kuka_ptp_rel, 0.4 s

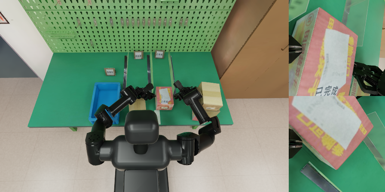R joints -32 -47 34 -92 -17 58 46, 540 -300 103, 35 36 -86, 71 -70 0, 0. L joints -49 11 -62 -65 25 33 -35, 546 -116 98, 20 -74 -64, -96 -27 0, 0. Camera -170 -5 1337, 50 -2 -86, -1 -100 1

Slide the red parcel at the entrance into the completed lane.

R: PTP_REL {A1 -0.11, A2 -0.13, A3 0.03, A4 0.33, A5 -0.06, A6 -0.44, A7 0.27}
L: PTP_REL {A1 0.11, A2 0.54, A3 0.01, A4 -0.69, A5 0.16, A6 0.17, A7 0.11}
